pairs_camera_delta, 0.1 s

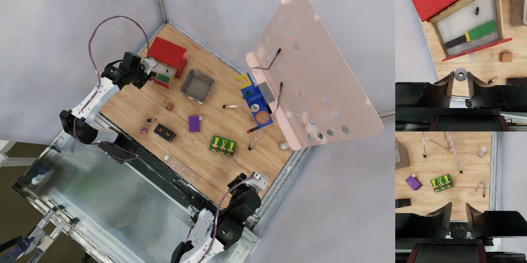R 187 204 780, 43 -48 76, 80 59 -8, 36. L -290 -268 970, 19 -31 93, 70 71 9, 34. Camera 1087, 1 -15 -99

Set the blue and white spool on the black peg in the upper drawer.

R: rotation rx=+0.0 ry=+0.0 rz=-0.1 grip=-1 | L: position x=+56 y=-46 z=-33 rotation rx=+12.4 ry=+13.9 rz=-7.8 grip=-34
